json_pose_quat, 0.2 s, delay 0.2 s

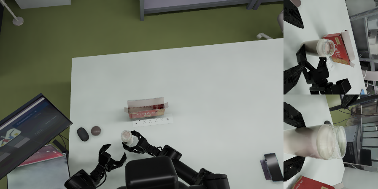R 362 113 92, 53 75 -39, 82 -58 0, 70. L 291 146 181, 67 -46 -58, -57 -82 -1, 95. Camera 70 10 1468, 39 -2 -92, -10 -99 -2
{"right": {"position": [0.362, 0.113, 0.092], "rotation": [0.254, -0.741, -0.384, -0.489], "gripper": 0.070}, "left": {"position": [0.291, 0.146, 0.181], "rotation": [0.135, 0.846, -0.267, 0.440], "gripper": 0.095}}

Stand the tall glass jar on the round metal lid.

{"right": {"position": [0.364, 0.114, 0.096], "rotation": [0.255, -0.737, -0.384, -0.493], "gripper": 0.029}}
